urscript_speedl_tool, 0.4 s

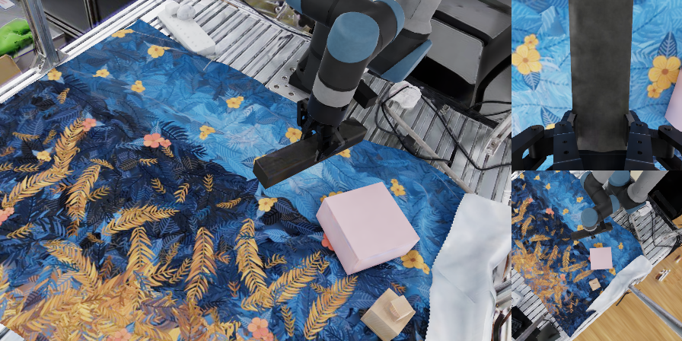R 213 674 587, 0 100 1, 55 0 -83, 37. Camera 776, 11 79 60, 99 -13 0

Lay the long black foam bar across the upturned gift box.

speedl(in_tool([-0.005, 0.024, -0.009, 0.00, 0.00, -0.09]), a=5)
rq_move(255)
